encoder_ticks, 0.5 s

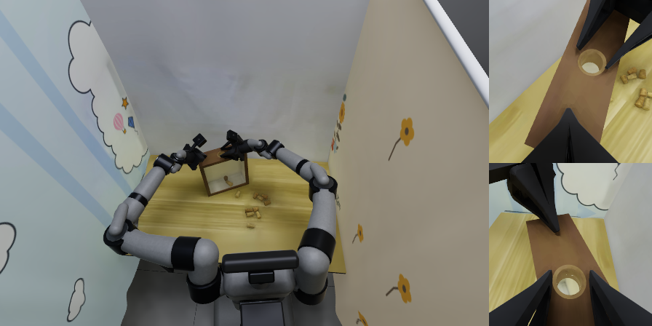R joints -73 18 -76 -61 64 -4 -47, 550 106 281, 7 91 -41, 100 -7 1, 37. L joints -57 65 -49 -103 54 31 -34, 531 188 281, 44 -57 -70, -81 -59 -2, 0. Camera -145 33 1277, 54 -2 -84, -6 -100 -2
1222,2255,1185,1356,2775,1998,1509,37,1404,2792,1490,872,2660,2404,1658,0

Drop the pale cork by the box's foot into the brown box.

1161,2290,1158,1299,2778,2041,1478,38,1405,2791,1483,871,2661,2416,1653,0
